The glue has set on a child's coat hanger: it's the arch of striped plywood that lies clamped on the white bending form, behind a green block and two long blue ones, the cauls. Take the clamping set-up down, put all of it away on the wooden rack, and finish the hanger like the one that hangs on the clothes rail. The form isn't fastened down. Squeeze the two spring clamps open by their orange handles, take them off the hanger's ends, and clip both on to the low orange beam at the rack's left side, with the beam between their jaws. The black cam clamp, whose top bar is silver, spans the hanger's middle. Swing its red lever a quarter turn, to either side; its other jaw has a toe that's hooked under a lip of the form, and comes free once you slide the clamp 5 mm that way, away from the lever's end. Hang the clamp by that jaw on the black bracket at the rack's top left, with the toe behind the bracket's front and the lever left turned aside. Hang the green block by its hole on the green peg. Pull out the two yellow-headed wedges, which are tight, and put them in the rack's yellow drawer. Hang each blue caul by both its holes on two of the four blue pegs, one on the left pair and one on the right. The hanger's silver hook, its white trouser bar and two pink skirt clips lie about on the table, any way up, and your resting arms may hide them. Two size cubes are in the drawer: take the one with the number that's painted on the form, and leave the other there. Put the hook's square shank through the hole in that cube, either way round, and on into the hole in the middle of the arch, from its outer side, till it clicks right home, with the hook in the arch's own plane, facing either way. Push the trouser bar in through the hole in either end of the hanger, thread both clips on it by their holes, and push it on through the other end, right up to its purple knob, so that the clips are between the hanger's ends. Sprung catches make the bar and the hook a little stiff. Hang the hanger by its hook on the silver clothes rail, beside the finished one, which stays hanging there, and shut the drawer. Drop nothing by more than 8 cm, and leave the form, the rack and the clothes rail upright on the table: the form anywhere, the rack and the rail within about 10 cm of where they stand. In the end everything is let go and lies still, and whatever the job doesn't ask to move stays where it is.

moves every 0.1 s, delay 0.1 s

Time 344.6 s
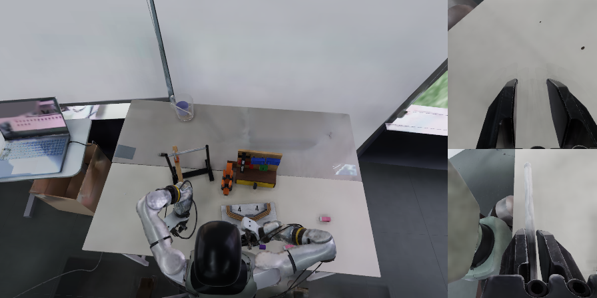C559 R507767306415551484511546588008e571710293 L451776321481592465422507562023e441702323

R529487493491512504494 L517497504498483499500
R533488494490513503494 L518497505498482499500
R532489496491513502494 L518497505499484500500
R532489495491513502494 L518496505499483500500
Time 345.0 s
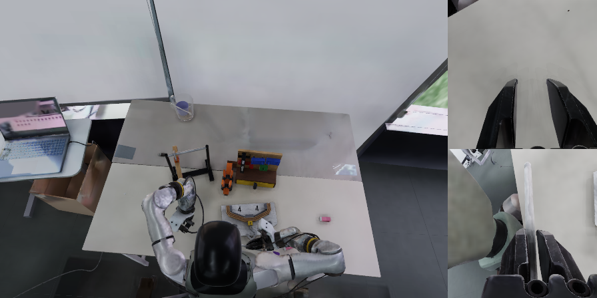C559 R519764303413548490522556580008e573704283 L457776322488591460411508545023e445702324

R535489494491514502494 L519496505498482500500
R535491496492513501494 L517497505498483499500
R521494499496509501494 L520497506498481499500
R509497501499505501494 L523495507498479499500
